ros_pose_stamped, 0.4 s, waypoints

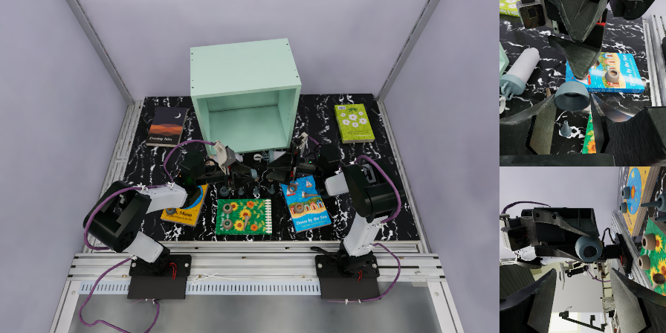R 278 -60 169, 18 98 -3, -7 -1 -100, 57. L 265 5 163, 22 -97 -7, -97 -22 10, 37. Camera -170 -14 957, 51 3 -86, 1 -100 -2
right_pose: {position: {x: 0.2785, y: -0.0596, z: 0.1692}, orientation: {x: -0.711, y: 0.090, z: -0.040, w: 0.696}}
right_gripper: {position: 0.0573}
left_pose: {position: {x: 0.2655, y: 0.0053, z: 0.1626}, orientation: {x: 0.594, y: -0.429, z: 0.510, w: 0.452}}
left_gripper: {position: 0.0372}

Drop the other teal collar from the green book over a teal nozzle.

right_pose: {position: {x: 0.2802, y: -0.0585, z: 0.1792}, orientation: {x: -0.705, y: 0.075, z: -0.063, w: 0.703}}
right_gripper: {position: 0.0578}
left_pose: {position: {x: 0.2626, y: 0.0033, z: 0.1809}, orientation: {x: 0.549, y: -0.452, z: 0.537, w: 0.454}}
left_gripper: {position: 0.0242}
